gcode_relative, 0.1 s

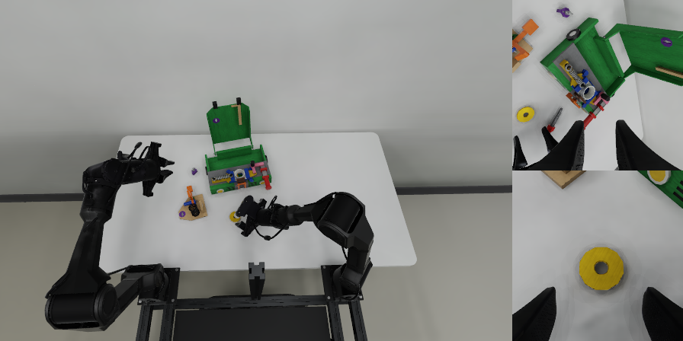R 219 28 49, 29 56 -78, 88 -48 -2, 60. L 278 239 317, 54 -34 -77, 74 -25 63, 19. Camera -126 -9 991, 50 -1 -87, -2 -100 1

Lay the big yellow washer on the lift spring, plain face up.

T1 G91 G1 X1.7 Y4.1 Z-5.8 A0.4 B-0.2 C0.2 S61.9
T2 G91 G1 X0.0 Y0.0 Z0.0 A0.0 B0.0 C0.0 S19.2
